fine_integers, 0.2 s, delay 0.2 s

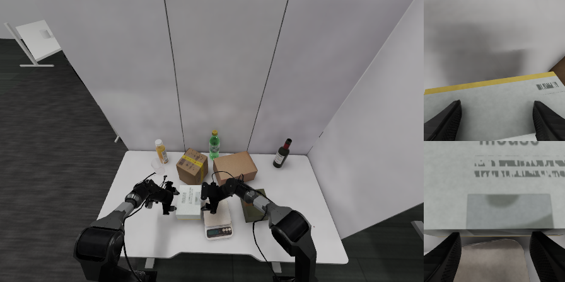R 313 65 111, -2 60 -80, 100 3 0, 60. L 309 194 111, 18 -43 -89, 98 3 19, 61. Camera -42 19 956, 66 2 -75, 4 -100 1
31298,6466,11080,-18217,-18699,-6059,6030,30946,19391,11088,19071,18862,-2461,6089

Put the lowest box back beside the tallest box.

31683,13377,9059,-17473,-19049,-6240,6022,30741,23736,8064,18740,19068,-2940,5982
